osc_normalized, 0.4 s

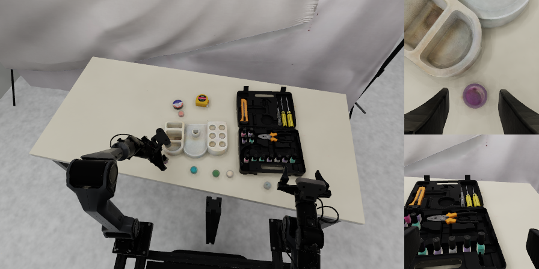R 175 -314 188, 96 -19 -23, -19 -98 2, 100. L 305 194 66, 29 -32 -90, -83 -56 -7, 45. Camera -132 15 962, 51 1 -86, 0 -100 -2

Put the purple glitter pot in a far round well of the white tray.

[0.000, 0.000, 0.000, 0.000, 0.000, 0.000, -1.00, 0.026, -0.001, -0.065, -0.021, -0.027, 0.015, 0.12]
